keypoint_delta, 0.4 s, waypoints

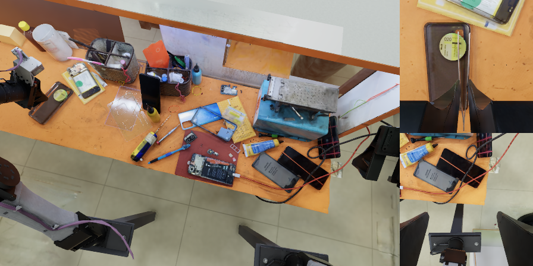R 370 447 68, 8 86 51, 99 0 -16, 87. L -539 674 334, 23 80 56, 84 13 -52, 9. Camera 774, 0 96 29, 100 0 0

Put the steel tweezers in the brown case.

R500500500 L453536523500500498515505488
